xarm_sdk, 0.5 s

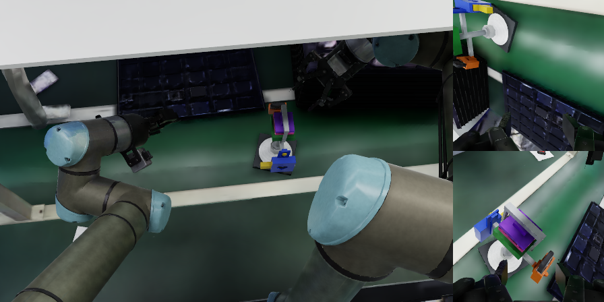R 581 -250 233, -11 56 -82, 77 57 29, 60. L 548 103 217, 50 -50 -71, -8 79 -61, 65. Camera 72 2 1024, 43 -5 -90, -11 -99 0
right.set_servo_cartesian([580.6, -250.1, 232.7, 160.8, -29.6, 136.3])
right.set_gripper_position(582)
left.set_servo_cartesian([548.4, 102.6, 217.3, -139.3, 20.7, -157.2])
left.set_gripper_position(627)

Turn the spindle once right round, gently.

right.set_servo_cartesian([580.2, -249.2, 250.4, 160.9, -29.5, 136.2])
right.set_gripper_position(682)
left.set_servo_cartesian([548.4, 102.5, 217.5, -139.4, 20.6, -157.2])
left.set_gripper_position(626)
